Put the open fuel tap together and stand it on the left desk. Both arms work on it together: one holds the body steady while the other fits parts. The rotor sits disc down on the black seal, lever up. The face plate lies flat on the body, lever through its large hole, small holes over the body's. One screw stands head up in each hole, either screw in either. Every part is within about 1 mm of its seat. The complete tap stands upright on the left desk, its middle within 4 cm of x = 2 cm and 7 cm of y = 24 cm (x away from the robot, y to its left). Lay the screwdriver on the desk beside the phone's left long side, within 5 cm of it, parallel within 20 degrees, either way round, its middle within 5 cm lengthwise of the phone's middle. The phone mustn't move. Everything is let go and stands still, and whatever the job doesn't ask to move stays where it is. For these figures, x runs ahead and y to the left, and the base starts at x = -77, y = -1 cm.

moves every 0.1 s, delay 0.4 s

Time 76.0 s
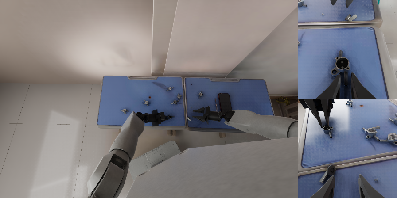C570 R574736312414545525527498596026e648617251 L533742305589545509505509401015e470642224 E474570

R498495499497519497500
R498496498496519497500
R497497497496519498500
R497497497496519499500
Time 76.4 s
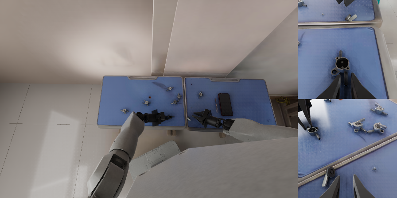C570 R574735310427551546553499585019e651615242 L533742305589545509505509401015e470642224 E474570

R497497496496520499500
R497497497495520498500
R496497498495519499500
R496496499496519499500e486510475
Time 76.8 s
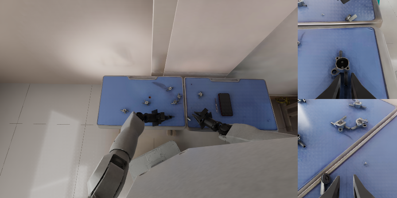C570 R574734311445556562574498567019e651615235 L533742305589545509505509401015e470642224 E474570

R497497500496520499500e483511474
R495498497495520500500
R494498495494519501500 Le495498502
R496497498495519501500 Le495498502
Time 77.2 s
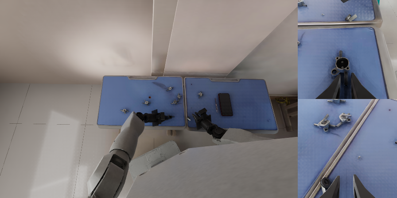C570 R575733312469561573591498541019e647618227 L533742305589545509505509401015e470642224 E474570

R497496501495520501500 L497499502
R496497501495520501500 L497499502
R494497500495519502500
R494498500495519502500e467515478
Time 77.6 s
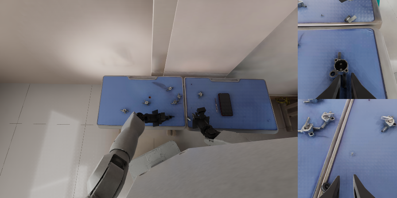C570 R575732311490566574599499514019e641623218 L534742304589545508505509400015e469641224 E474570

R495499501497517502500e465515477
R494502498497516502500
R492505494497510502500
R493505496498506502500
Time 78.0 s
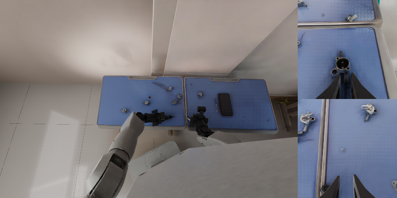C570 R576732310510572569599498487019e632627212 L532742305589545509506509401015e469641224 E474570

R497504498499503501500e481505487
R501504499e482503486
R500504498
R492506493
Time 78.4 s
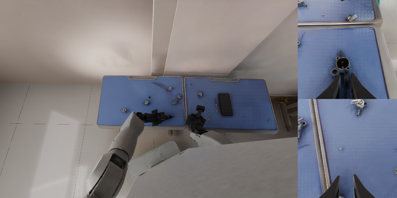C570 R572732309518574565596501472019e622631206 L533742305589545509505509401015e469641225 E474570

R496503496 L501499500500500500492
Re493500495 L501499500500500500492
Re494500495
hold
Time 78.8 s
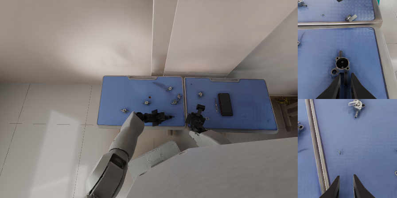C570 R573733310520574565595500470019e617633203 L533742305589545509505509401015e469641225 E474570

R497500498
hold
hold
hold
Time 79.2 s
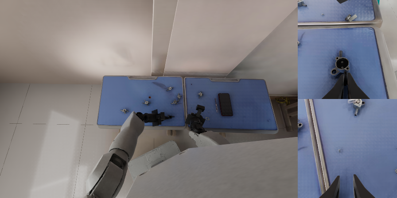C570 R574733310520573565595500470019e616633202 L533742305589545509505509401006e469641225 E474570

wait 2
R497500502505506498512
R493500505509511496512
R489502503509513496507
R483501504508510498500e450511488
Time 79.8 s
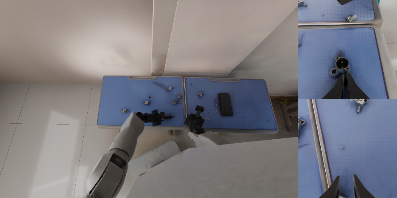C570 R573734310520574565595501470019e614633202 L533742305589545509505509401006e469641225 E474570

R489499504507507499500e453507486
R493502500505506499500e460504487
R491506494502505500500
R491506495
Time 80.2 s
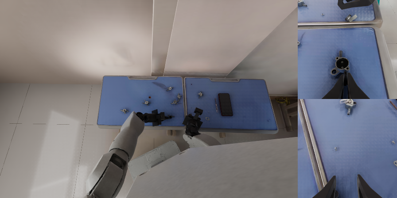C570 R572735310533565568591498458030e604636200 L533742305589545509505509401006e469641224 E474570

R497504499502502499500
R501501502e486501498
R500499502e488500497
R498499500
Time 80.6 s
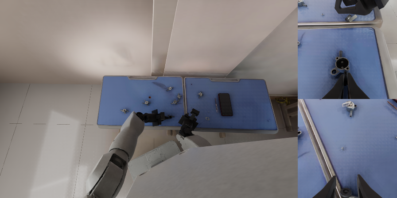C570 R568736309537562569588501452030e592638197 L533742305589545509505509401006e469641224 E474570

R494500499
R498499500
hold
hold
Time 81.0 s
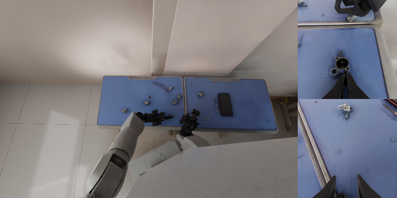C570 R570737310540560570587500450030e590638196 L533742305589545509505509401006e469641224 E474570

R497500500
R494500500
R492500500
R493500500
R496502498e490499497
R498503498e490499497
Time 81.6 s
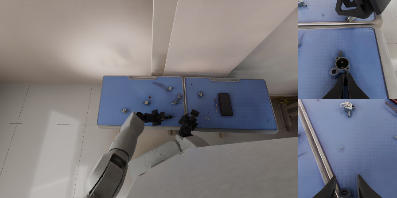C570 R570737310540560570587500450030e589638196 L533742305589545509505509401006e469641224 E474570

R498503497
hold
hold
hold
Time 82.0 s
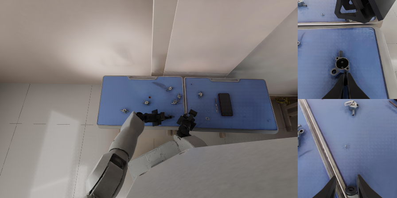C570 R567738309540560570587500450030e587639196 L533742305589545509505509401006e469641224 E474570

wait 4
R503500499
R506501499
R505501498
R503502498
R502503498
R500503498
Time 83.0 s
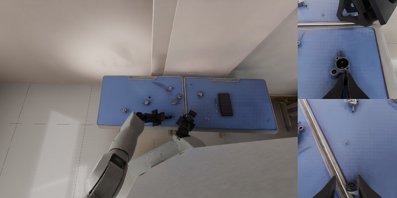C570 R566738309539560570587501451030e585639196 L533742305589545509505509401006e469641224 E474570

R499503498
R498502498
R497502499
R498501500500500500495
